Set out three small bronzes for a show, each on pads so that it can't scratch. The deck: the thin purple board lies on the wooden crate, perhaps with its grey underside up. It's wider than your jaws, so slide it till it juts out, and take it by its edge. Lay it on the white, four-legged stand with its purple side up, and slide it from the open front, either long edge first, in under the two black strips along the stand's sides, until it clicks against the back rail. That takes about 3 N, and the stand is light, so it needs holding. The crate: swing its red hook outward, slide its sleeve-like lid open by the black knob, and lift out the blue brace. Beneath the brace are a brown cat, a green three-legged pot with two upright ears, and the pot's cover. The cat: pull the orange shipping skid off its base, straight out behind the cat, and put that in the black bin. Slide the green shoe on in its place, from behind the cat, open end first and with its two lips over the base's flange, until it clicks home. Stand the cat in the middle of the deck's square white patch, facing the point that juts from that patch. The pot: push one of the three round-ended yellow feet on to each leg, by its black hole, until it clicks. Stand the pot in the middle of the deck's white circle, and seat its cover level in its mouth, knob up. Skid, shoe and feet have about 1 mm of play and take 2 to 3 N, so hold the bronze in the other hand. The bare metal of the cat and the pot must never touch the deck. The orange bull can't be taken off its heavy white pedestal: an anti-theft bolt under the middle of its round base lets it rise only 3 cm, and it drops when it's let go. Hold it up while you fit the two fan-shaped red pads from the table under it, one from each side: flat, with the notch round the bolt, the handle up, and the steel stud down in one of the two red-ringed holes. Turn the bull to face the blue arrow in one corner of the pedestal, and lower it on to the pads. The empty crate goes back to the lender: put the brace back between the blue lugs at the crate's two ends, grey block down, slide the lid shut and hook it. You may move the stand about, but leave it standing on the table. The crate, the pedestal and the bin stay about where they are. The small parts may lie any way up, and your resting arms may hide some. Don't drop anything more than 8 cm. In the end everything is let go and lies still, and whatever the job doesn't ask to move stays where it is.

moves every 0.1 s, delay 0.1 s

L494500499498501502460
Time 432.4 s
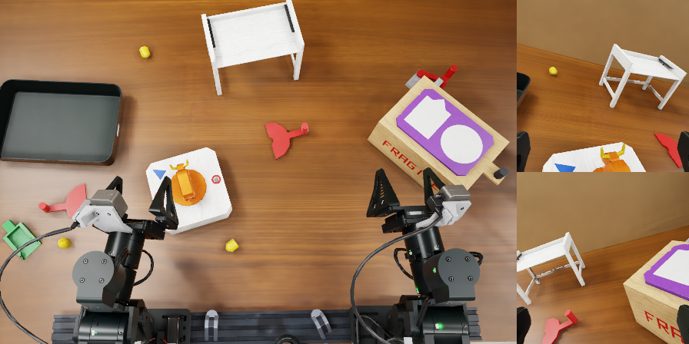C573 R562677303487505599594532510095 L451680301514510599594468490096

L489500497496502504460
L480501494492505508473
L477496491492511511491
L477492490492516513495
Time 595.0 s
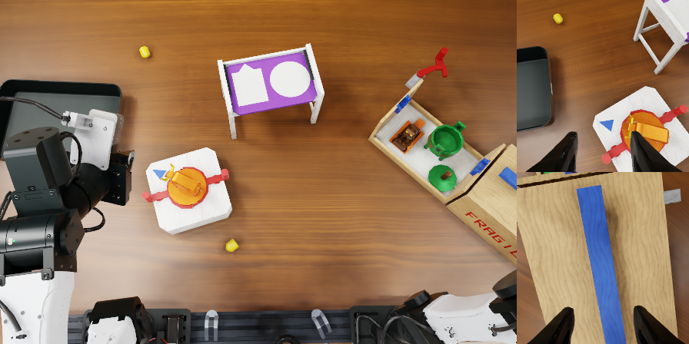C573 R628680291491596528583492556040 L446664307517570569597500477036

R469492517514524507500
R468494517514524508500
R469498514513525508500
R469501512511526507500
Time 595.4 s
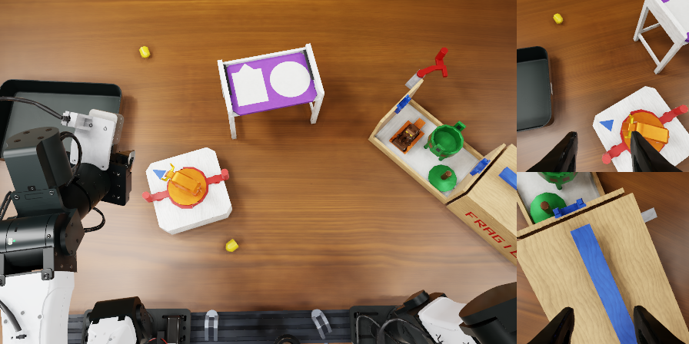C573 R622677295499591541593485533040 L446664307517570569597500477036

R466503512512527507500
R465506513512527508500
R463510512512528509500
R463513512511529509500
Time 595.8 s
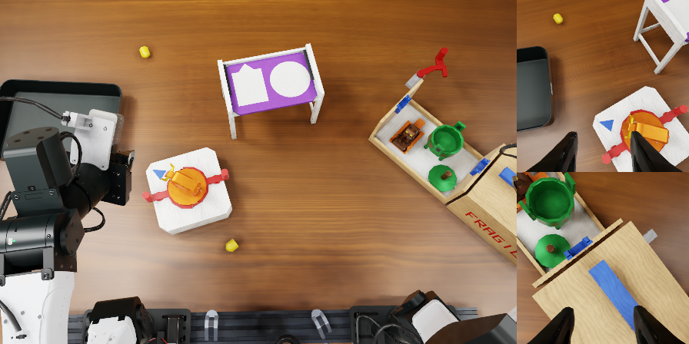C573 R613677300510584553598483509040 L446664307517570569597500477036

R461516512511529510500
R462518512511530510500
R476516505507525509500
R479518503506526508500
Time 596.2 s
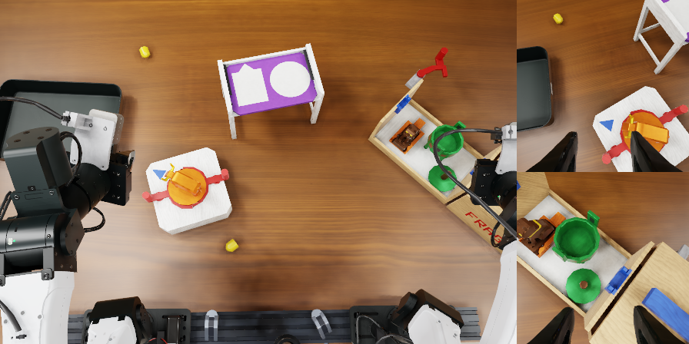C573 R599679306517577561599488488040 L446664307517570569597500477036

R477518508507526506500
R478517506507522505500
R481520505506524504500
R480523506506525503500
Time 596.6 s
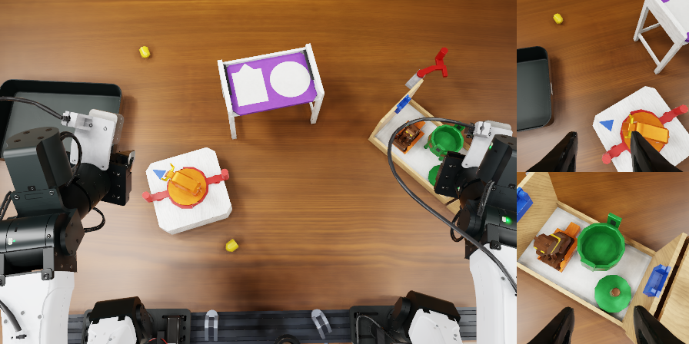C573 R590684310524575562595493471040 L446664307517570569597500477036

R477525507505524503500
R478522509507525503500
R477514512511526503500
R479508513512525502500
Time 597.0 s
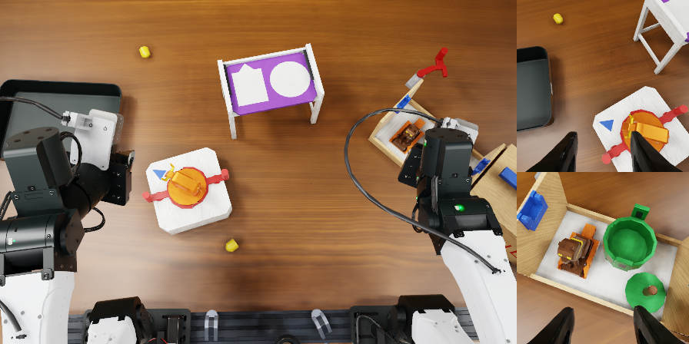C573 R579690315532573561590497456040 L446664307517570569597500477036

R480511512512525502500
R480508515514524502500
R482502516514521502500
R489500515514518502500
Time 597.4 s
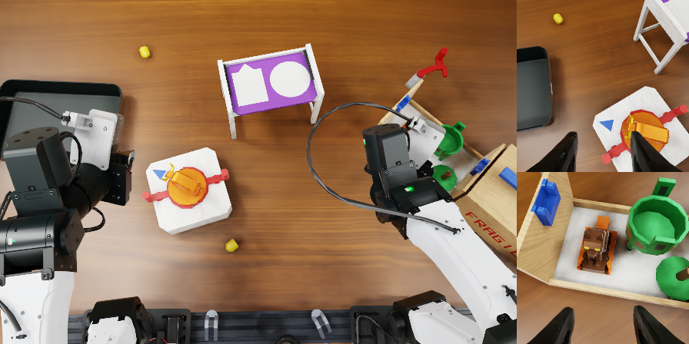C573 R570697318543570557581499441040 L446664307517570569597500477036

R494501516513515502500
R502503513509511501500
R507503510506507500500
R509500507505505500500
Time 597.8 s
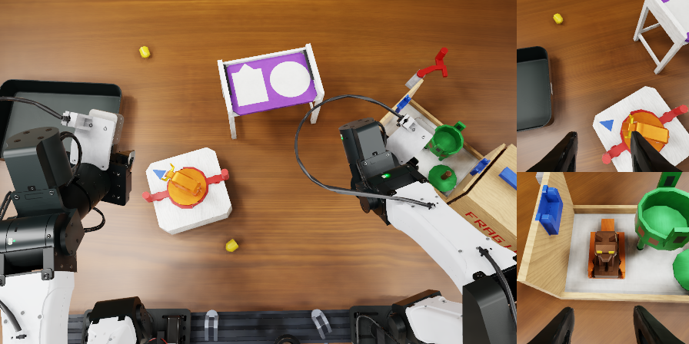C573 R568700322548567556573504432040 L446664307517570569597500477036

R510501505503504500500
R509502503502503499500
R507503504
R506504504
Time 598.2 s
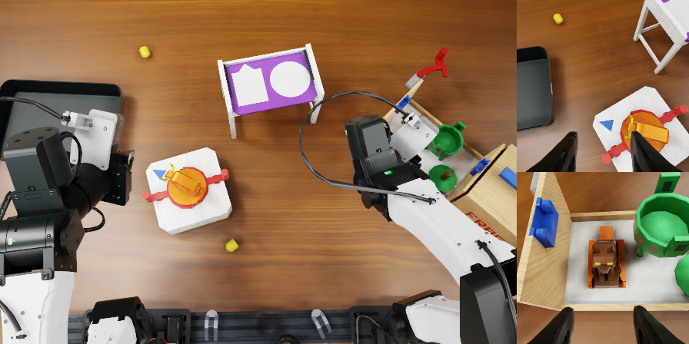C573 R570700324550566556571506430040 L446664307517570569597500477036

R507506503
R507507502
R504507500
R502507498
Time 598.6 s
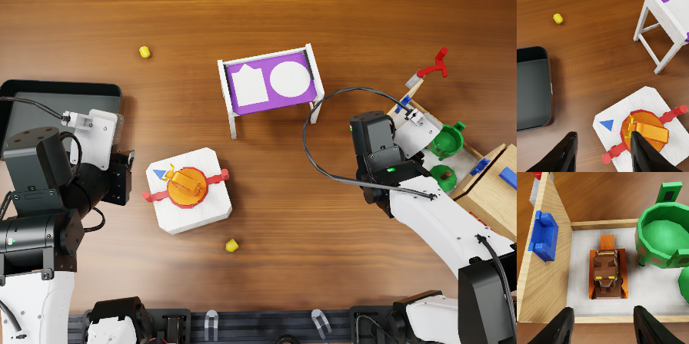C573 R572700326551565557570507429040 L446664307517570569597500477036

R501506497
R501506497
R501506497
R501506497
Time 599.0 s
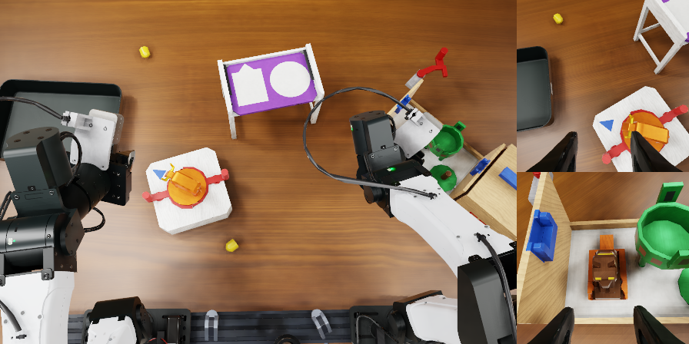C573 R572700326550565557571507430040 L446664307517570569597500477036

R501506495
R501505496
R501503498
hold
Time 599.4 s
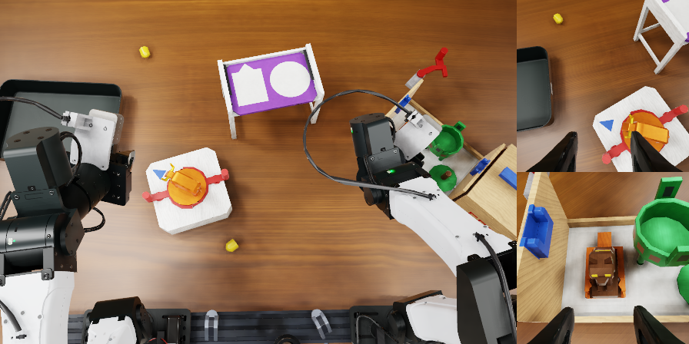C573 R572701326551565557571506430040 L446664307517570569597500477036

hold
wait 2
R503503502
R505505505
R509511509
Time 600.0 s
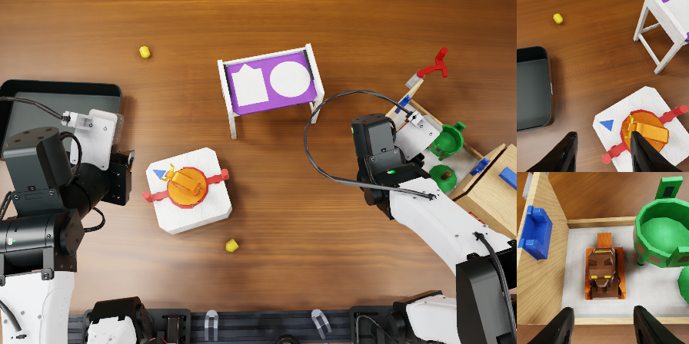C573 R573702326551565557571507429040 L446664307517570569597500477036

R512515512
R514514519499498499500
R513511525500498499500
R512510523
